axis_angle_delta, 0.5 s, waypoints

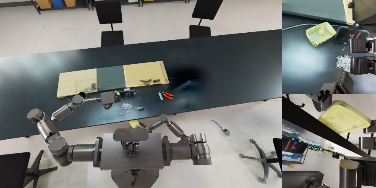R 282 -19 -25, 79 53 -30, 48 -84 -23, 67, tips -58 -53 144, -80 -135 144, -50 -142 139, -5 -90 64. L 442 178 171, 8 7 -99, 63 -78 0, 9, tips -57 97 112, -55 109 108, -31 132 119, -11 105 33. Camera -94 -28 1317, 47 -3 -88, -2 -100 2

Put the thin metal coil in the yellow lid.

right position: 0.0 0.0 0.0; rotation: 0.58 0.40 0.71 0.1; gripper: 6.6; thumb: 0.0 0.0 0.0; index: 0.0 0.0 0.0; middle: 0.0 0.0 0.0; ring: 0.0 0.0 0.0
left position: -0.4 -2.8 -0.4; rotation: -0.77 0.34 0.54 3.1; gripper: 1.0; thumb: 0.0 0.0 -0.1; index: 0.0 -0.1 -0.1; ring: 0.0 0.0 0.0
